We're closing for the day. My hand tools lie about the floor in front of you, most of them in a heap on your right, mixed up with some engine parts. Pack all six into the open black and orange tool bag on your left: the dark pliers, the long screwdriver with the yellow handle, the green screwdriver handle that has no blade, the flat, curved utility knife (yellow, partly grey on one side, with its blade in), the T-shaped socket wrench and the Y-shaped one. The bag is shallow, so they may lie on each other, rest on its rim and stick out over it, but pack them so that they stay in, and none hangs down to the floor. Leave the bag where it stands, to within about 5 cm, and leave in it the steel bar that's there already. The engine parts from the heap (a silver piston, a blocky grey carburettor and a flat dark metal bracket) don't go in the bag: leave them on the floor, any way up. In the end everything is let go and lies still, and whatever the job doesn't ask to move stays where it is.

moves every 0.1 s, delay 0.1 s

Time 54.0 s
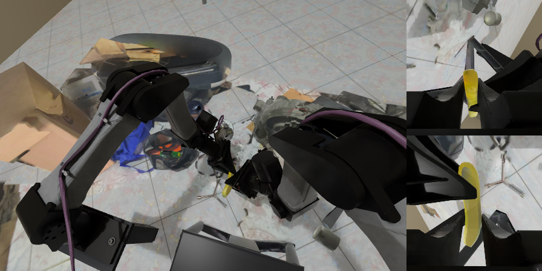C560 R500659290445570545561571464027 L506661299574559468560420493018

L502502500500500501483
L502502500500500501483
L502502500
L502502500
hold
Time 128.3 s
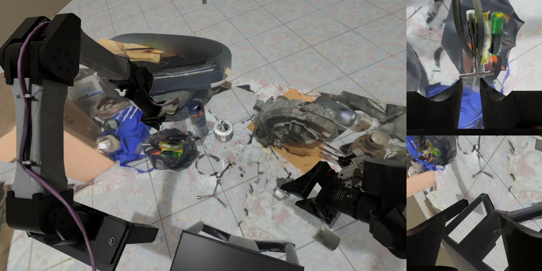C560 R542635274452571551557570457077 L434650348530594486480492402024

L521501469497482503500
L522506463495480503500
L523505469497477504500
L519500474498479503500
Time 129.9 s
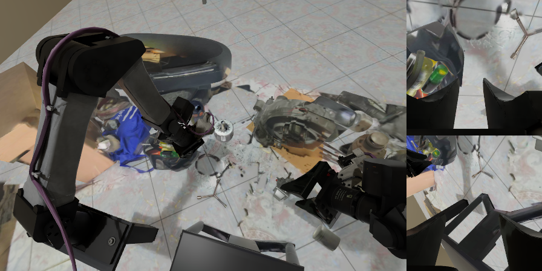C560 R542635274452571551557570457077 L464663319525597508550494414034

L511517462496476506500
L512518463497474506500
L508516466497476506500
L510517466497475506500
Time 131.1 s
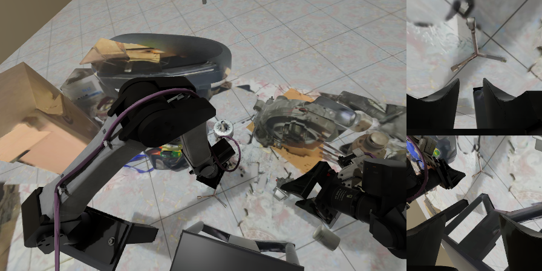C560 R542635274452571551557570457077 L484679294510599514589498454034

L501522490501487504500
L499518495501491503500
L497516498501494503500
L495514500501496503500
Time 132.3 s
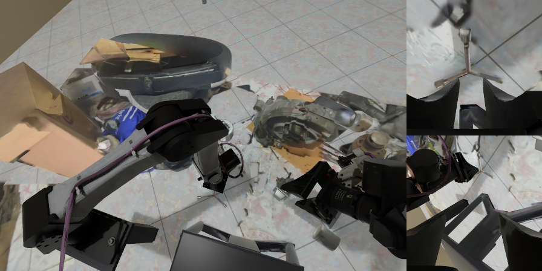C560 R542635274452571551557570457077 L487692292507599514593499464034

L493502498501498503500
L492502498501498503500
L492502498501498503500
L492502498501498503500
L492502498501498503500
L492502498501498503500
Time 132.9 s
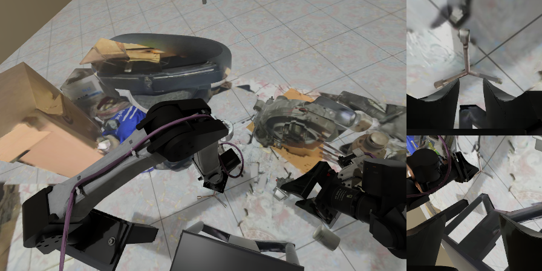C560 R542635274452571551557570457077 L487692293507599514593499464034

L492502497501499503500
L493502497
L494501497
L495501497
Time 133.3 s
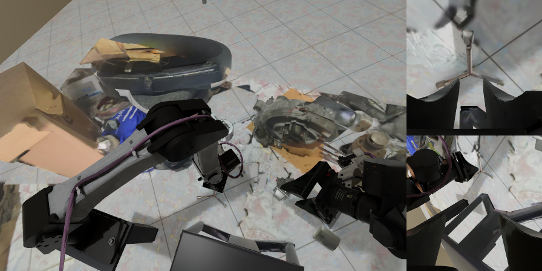C560 R542635274452571551557570457077 L486692293505599516594500466034

L495501497
L495501497
L495501497
L495501497
L496500497
L496500497
L497500497
L497500497
L497500498
L497500498
L497500497
L497500497
L497500497
L497500497
L497500497
L498500498
hold
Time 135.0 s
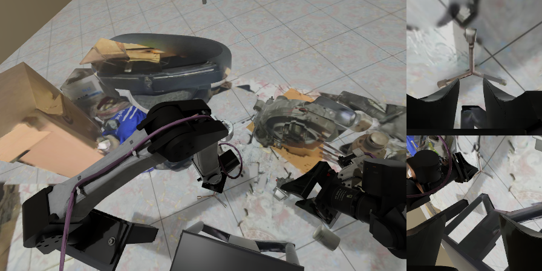C560 R542635274452571551557570457077 L485693293504599516594501466034

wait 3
L501508501
L502517503
L504523505
L508523508
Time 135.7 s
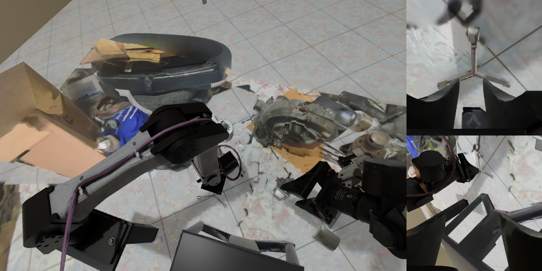C560 R542635274452571551557570457077 L484696292503599515594502466034

L510518509
L510513510
L509507509
L508503508
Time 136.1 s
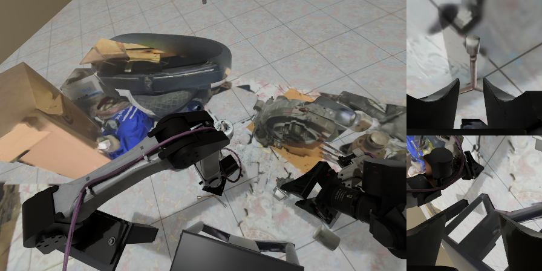C560 R542635274452571551557570457077 L484702292503599515594503466034

L508500508501500498467
L508499507501500498467
L508500507501500498486
L508500507501500498493
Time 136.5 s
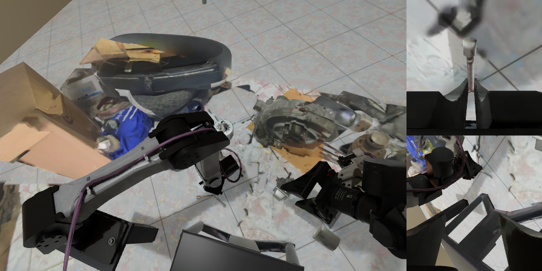C560 R542635274452571551557570457077 L484703292503599515594503466008

L508500507501500498493
L508499507501500498493
L508488508
L506476506
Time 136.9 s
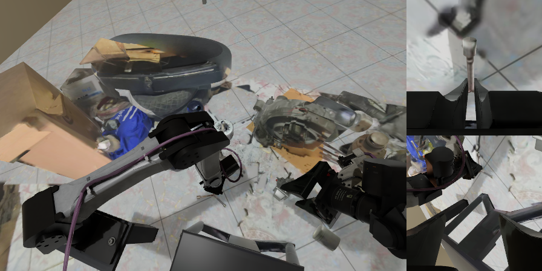C560 R542635274452571551557570457077 L485703292503599515594503466009

L506461506
L513447511502499496493
L519439523504496494493
L516438530505492494493
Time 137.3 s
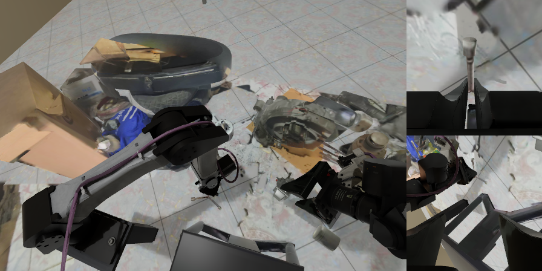C560 R542635274452571551557570457077 L480695290499599512594505466009

L502443538504484496493
L490448542504479497493
L484451545505476498493
L484452546506475498493
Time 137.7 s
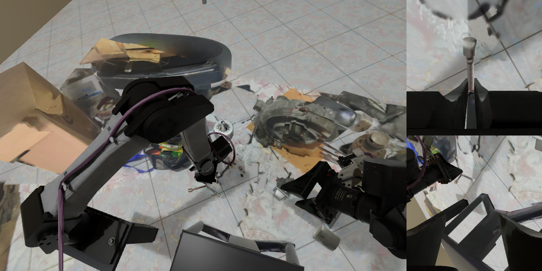C560 R542635274452571551557570457077 L477679298497599514598505481009

L485452547506475497493
L484452549506475497493
L482454549507474498493
L481456550507474498493
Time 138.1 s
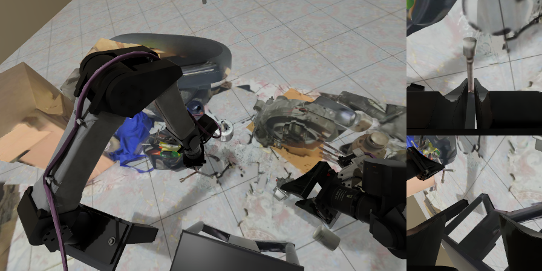C560 R542635274452571551557570457077 L469668310491599514599508508009

L482460547507476498493
L483463546507478498493
L490467543508482498493
L492467547509483497493
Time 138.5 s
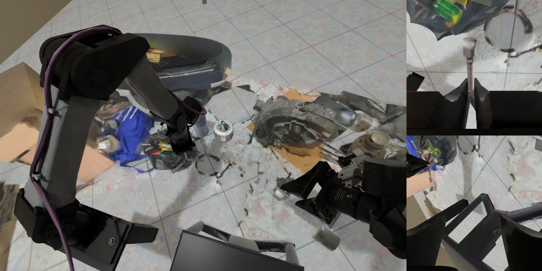C560 R542635274452571551557570457077 L459659319485598511594511532009

L491466552509482497493
L491467550509483497493
L489467552510482497493
L487467552510482498493
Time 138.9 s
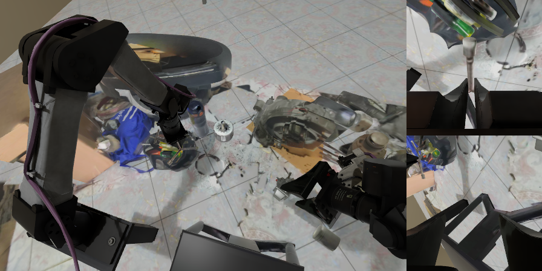C560 R542635274452571551557570457077 L453655327481598509587512549009

L488468550510483498493
L487469551510484498493
L488471547510485498493
L489473545510486499493
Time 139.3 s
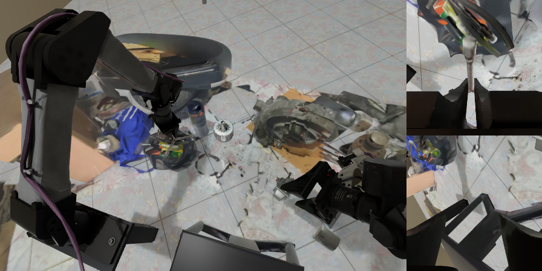C560 R542635274452571551557570457077 L447651336478597508577512563009

L490475540509488499493
L495479532508492499493
L498487526507494499493
L499493521506496499493
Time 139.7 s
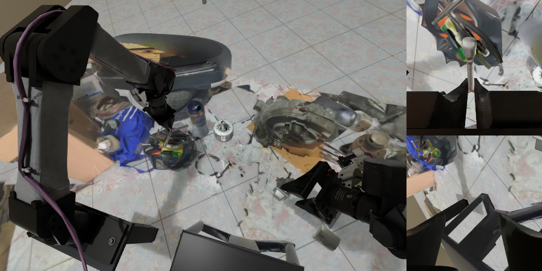C560 R542635274452571551557570457077 L444648343477597509570510571009

L499497519505497499493
L498500516504497499493
L497503514503497499493
L497504514504497499493
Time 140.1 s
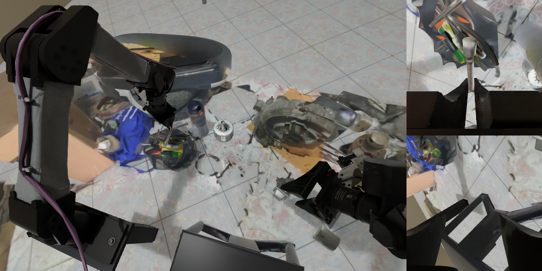C560 R542635274452571551557570457077 L444648345477597509568509572009

L497504515504497499493
L498501516504498499493
L499499515504498499493
L499496515504498499493
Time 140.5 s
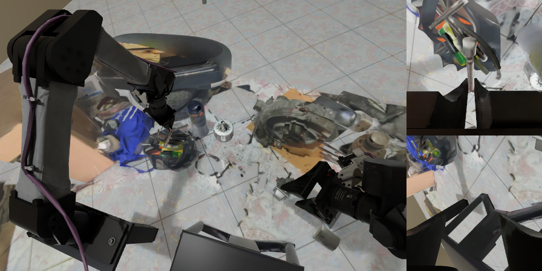C560 R542635274452571551557570457077 L443651344477597508568510573009

L500496515505498499493
L500495515505499499493
L500496515504499499493
L499496513504499499493
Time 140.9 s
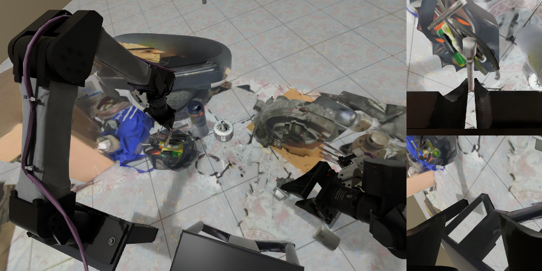C560 R542635274452571551557570457077 L443651345477597509567509573009

L499496513504499500493
L499496513504499500493
L499495513504499500493
L499496513504499499493
L499496513504499499493
L500496512503499499493
L499496512503499499493
L500495513503499499493
L500495512503499499493
L499505512504499499493
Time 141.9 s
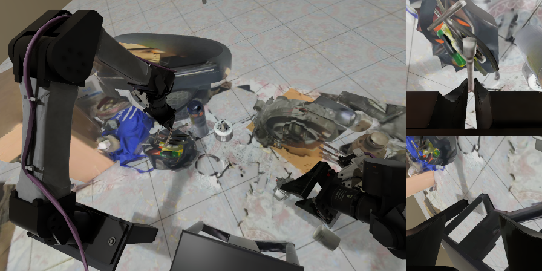C560 R542635274452571551557570457077 L443651345477597509567509573009

L497514511504500498493
L496523510504500498493
L494526506503500498493
L495519505
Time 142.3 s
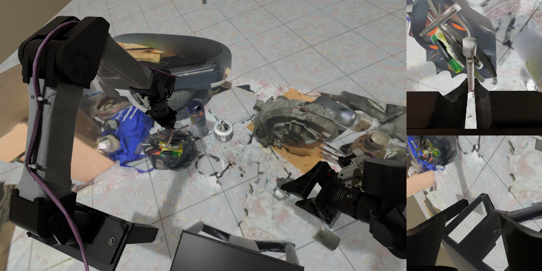C560 R542635274452571551557570457077 L443657347478597512567506574009

L496515505
L497513506502502498493
L498512507503502498493
L498510507502502498493
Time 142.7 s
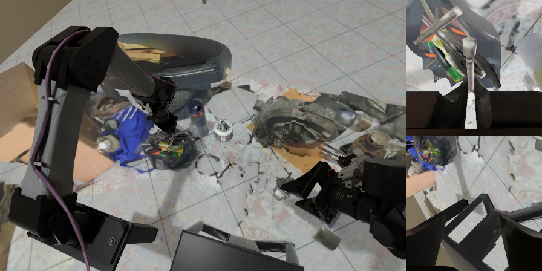C560 R542635274452571551557570457077 L442663346478597513567506574009

L499507506502502498493
L499506507502501498493
L500506508502501498493
L500506508
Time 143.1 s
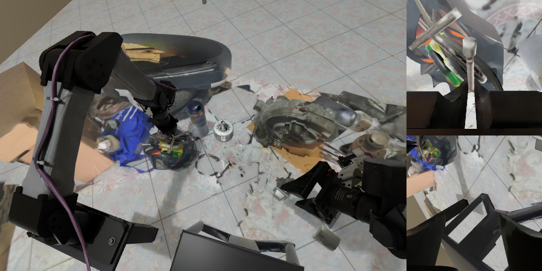C560 R542635274452571551557570457077 L441667345478597513567505574009

L500506509502501497493
L501502512503501497493
L502498514503501497493
L502497513503501498493
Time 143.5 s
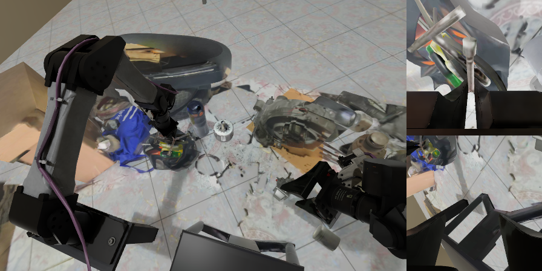C560 R542635274452571551557570457077 L441669344478597512567506574009

L502497513503501498493
L502497512503501498493
L502497512503501498493
L502497512503501498493
L502497512503501498493
L502497512503501498493
L501498510502501498493
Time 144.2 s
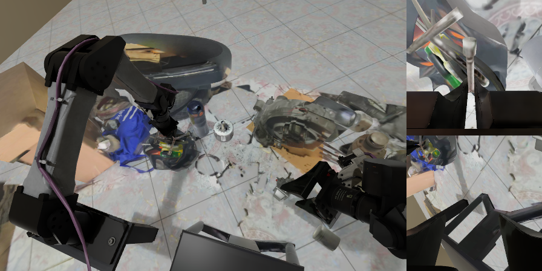C560 R542635274452571551557570457077 L441669345479597513568505573009

L500498507
L500499504
hold
hold
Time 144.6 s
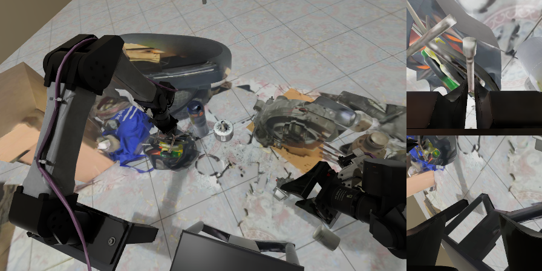C560 R542635274452571551557570457077 L441669347480597515568503573009

hold
hold
hold
hold
hold
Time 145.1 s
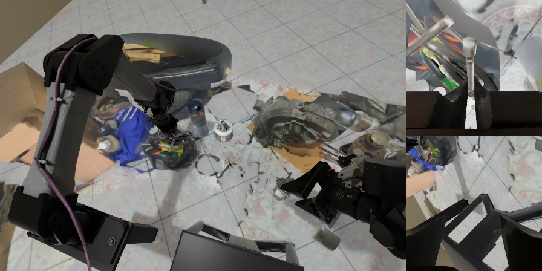C560 R542635274452571551557570457077 L441668348480597515568503573009

hold
L501501501
L502502503
L502501502
hold
L501500497499500500515
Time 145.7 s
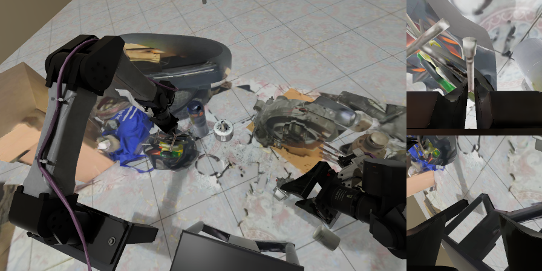C560 R542635274452571551557570457077 L442669349480597516568502573009

L501500497499500500515
L501500497499500500512
L501500497
L500500497
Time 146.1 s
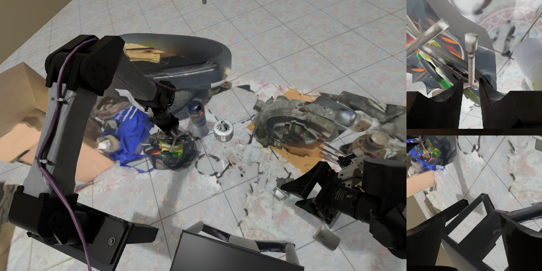C560 R542635274452571551557570457077 L442669349481597516568502573022

L500500498
L502490496
L504480495
L507468494
L508455496
L511442502504499499500
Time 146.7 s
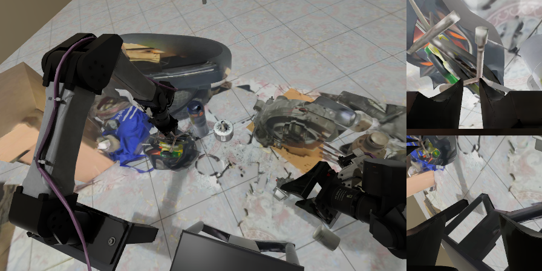C560 R542635274452571551557570457077 L441666346480597512568505573022

L512436503505499499500
L498437500504499499500
L485440497503499500500
L475452494
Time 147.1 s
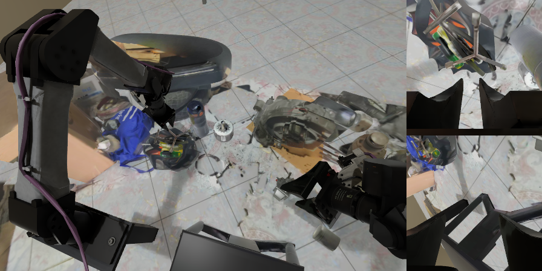C560 R542635274452571551557570457077 L443649346480597514569503573022

L468462494
L477476494
L489485493
L498490494
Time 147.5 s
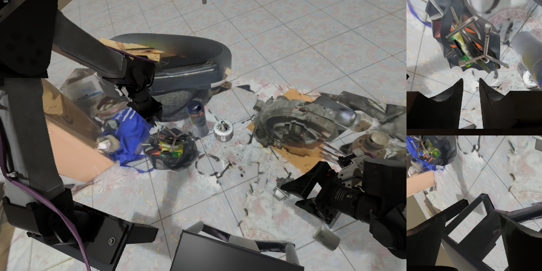C560 R542635274452571551557570457077 L434640346480597515567503574022

L500491495
L500490496
L500490496
L501490496
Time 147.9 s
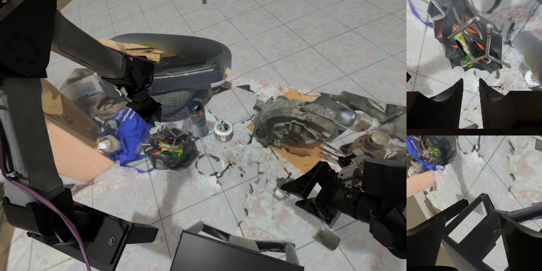C560 R542635274452571551557570457077 L434640345480597514567503574022

L501490496
L501490496
L501490496
L501490496
L501490496
L501491499
L501494500
